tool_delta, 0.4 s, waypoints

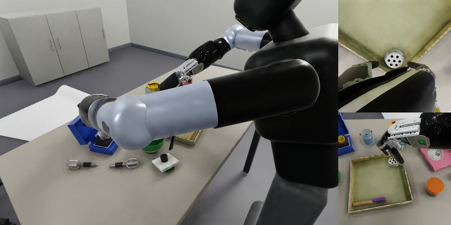R 8 457 736, 0 100 0, -97 0 -22, 55, tips 1 8 146, -9 79 135, -10 40 76, -28 43 76, -45 48 72. L -222 441 525, 0 100 -1, -52 1 85, 32, tips -21 16 141, -11 64 127, 0 49 79, 16 48 69, 34 54 70. Camera 496, 0 56 83, 100 0 0

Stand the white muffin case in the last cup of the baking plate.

R500500500500500500506t500500500i500500500r500500500 L500500504500500500468t500500500
